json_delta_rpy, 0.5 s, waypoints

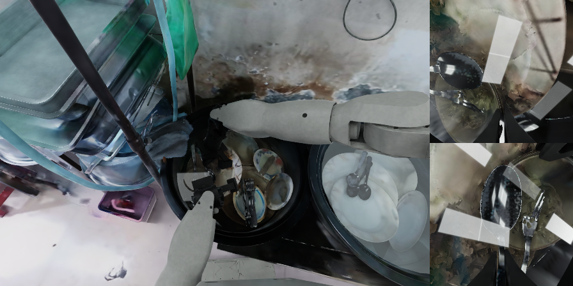R 500 81 772, -33 29 -90, -38 83 40, 8. L 390 84 770, 38 7 -92, -88 -28 -38, 4. Base. Head -3 60. Camera 166 58 1508, 49 -2 -87, -3 -100 0

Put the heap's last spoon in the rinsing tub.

{"right": {"position": {"x": 37.9, "y": -61.3, "z": 70.0}, "rotation": {"roll": -6.1, "pitch": -0.4, "yaw": -13.8}, "grip": 0.01}, "left": {"rotation": {"roll": 0.2, "pitch": -0.3, "yaw": 0.1}, "grip": 0.03}, "head": {"pan": 0.2, "tilt": 0.0}}
